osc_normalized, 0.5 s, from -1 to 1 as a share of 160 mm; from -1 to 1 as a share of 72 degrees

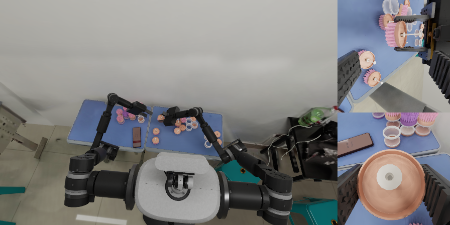R 533 125 128, 14 75 -64, 98 -22 -4, 51. L 527 219 184, -3 -79 -62, -13 -61 78, 66. Camera -91 36 1301, 50 3 -87, 8 -100 1

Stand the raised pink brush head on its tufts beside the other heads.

[0.060, 0.167, -0.609, -0.177, 0.016, -0.028, -0.14, 0.166, 0.318, -0.230, 0.514, -0.052, -0.051, -0.66]
